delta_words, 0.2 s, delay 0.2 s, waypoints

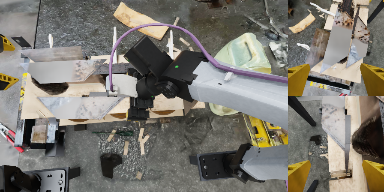R -27 489 157, -51 86 0, -3 -2 100, 93. L -344 416 228, 60 77 22, 30 4 -95, 92. Camera 575, 4 95 32, 100 -4 0

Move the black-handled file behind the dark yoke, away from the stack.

R right 4 down 4 away 2 tipaway 2 cw 2 tipleft 1 open 1 L left 2 up 18 near 4 tipaway 2 ccw 1 open 1
